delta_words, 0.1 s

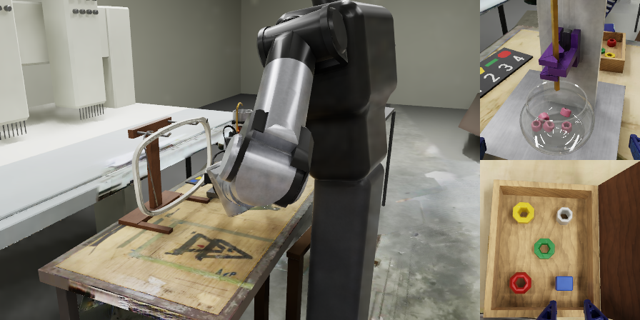R 77 441 1452, -25 82 -51, -96 -13 26, 19. L -11 405 1140, 4 21 98, 100 0 -4, 95. Camera 497, 0 30 95, 100 0 0

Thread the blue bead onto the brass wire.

R left 2 down 14 near 7 cw 1 open 1 L right 0 tipaway 0 open 1
